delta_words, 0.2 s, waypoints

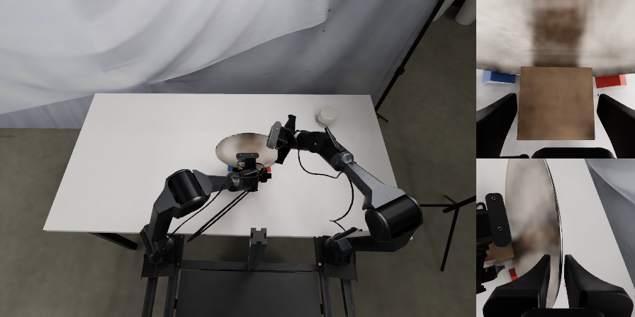R 101 761 487, -51 70 51, 30 -41 86, 15. L 25 956 444, 2 86 51, 100 -1 -3, 84. Camera 994, -2 88 47, 100 2 0

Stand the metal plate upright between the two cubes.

R up 3 tipleft 1 open 31 L left 1 up 41 near 19 tipleft 1 open 1
